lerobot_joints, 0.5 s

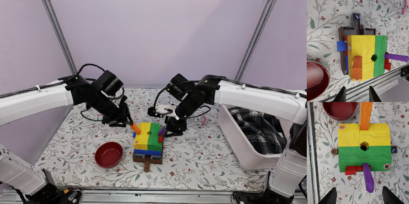R joints 54 101 92 -57 -12 -28, 212 -37 187, 7 45 -89, 99 -11 3, 67. L joints -44 85 76 -54 13 -46, 226 125 198, 18 -47 -87, -8 -88 46, 34. Camera -172 9 649, 77 2 -64, 2 -100 -1
{"right_j1.pos": 54.2, "right_j2.pos": 101.0, "right_j3.pos": 91.6, "right_j4.pos": -57.0, "right_j5.pos": -12.4, "right_j6.pos": -27.5, "right_grip.pos": 71, "left_j1.pos": -43.9, "left_j2.pos": 84.7, "left_j3.pos": 76.2, "left_j4.pos": -54.5, "left_j5.pos": 12.5, "left_j6.pos": -46.3, "left_grip.pos": 36}

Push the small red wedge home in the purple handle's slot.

{"right_j1.pos": 55.0, "right_j2.pos": 102.6, "right_j3.pos": 89.4, "right_j4.pos": -54.7, "right_j5.pos": -13.0, "right_j6.pos": -27.1, "right_grip.pos": 72, "left_j1.pos": -43.8, "left_j2.pos": 84.7, "left_j3.pos": 76.2, "left_j4.pos": -54.3, "left_j5.pos": 12.5, "left_j6.pos": -46.3, "left_grip.pos": 36}
